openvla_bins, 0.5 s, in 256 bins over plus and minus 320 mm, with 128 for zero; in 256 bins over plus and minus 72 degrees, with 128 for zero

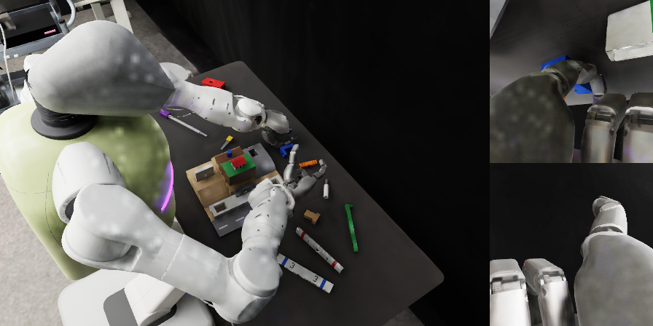R 186 -20 1090, 12 -85 52, -77 -41 -49, 95, tips -55 -39 202, -54 -149 200, -20 -74 103, 1 -77 96, 20 -84 87. L 155 -64 1321, 31 66 68, 84 -53 13, 0, tips -37 89 190, -37 95 190, -20 74 102, 0 76 96, 18 82 86. Camera 1023, 0 -60 -80

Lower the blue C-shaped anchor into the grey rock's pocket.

128 128 128 128 128 128 255 128 128 128 128 128 128 128 128 128 128 128 128 128 128 128 128 130 126 128 128 128 1 128 128 128 128 128 128 128 128 128 128 128 128 128 128 128
